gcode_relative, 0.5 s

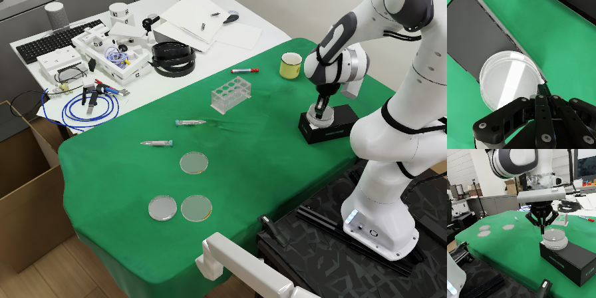R 350 -175 137, -1 2 -100, -42 91 2, 3. Camera -213 736 1053, 52 -43 -74, -63 -78 1

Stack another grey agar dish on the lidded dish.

G91 G1 X0.3 Y-1.0 Z-10.5 A-0.1 B-0.2 C-0.5 S0.4
